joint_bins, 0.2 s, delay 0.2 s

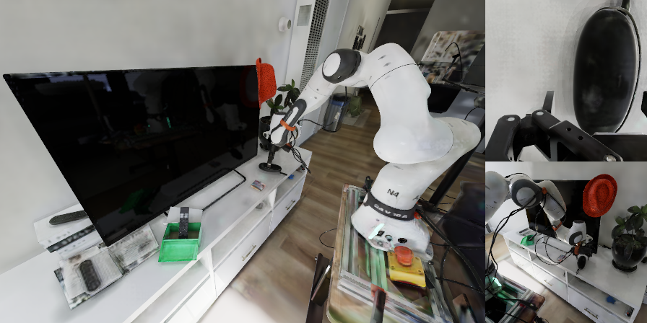R joints -46 50 11 -107 -22 162 -31, 524 -353 52, 7 -3 -100, -23 97 -5, 87. Camera 199 598 678, 41 -74 -53, -86 -50 3

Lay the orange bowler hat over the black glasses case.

115 101 142 109 144 123 125 202
